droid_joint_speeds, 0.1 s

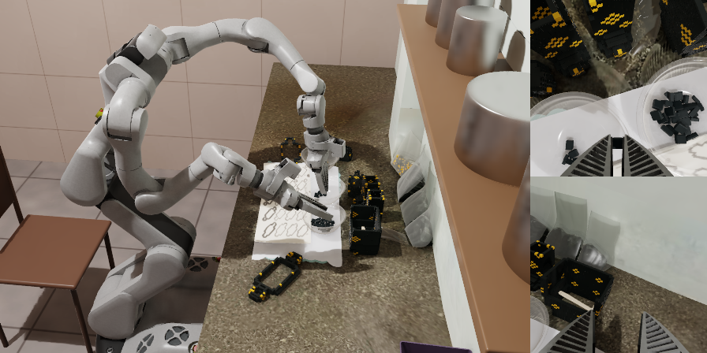R joints -56 6 -6 -140 -62 -64 59, 575 -198 211, 84 13 -53, 28 -93 22, 49. L joints -52 24 127 -77 -150 43 36, 576 97 88, 18 -4 -98, -28 -96 -1, 11. Camera 532 -1551 1262, -9 82 -56, 99 10 0

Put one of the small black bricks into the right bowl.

[0.00, 0.00, 0.00, 0.00, 0.00, 0.00, 0.00, 0.59, 0.06, -0.10, -0.09, -0.26, -0.08, -0.44, 0.19, 0.93]
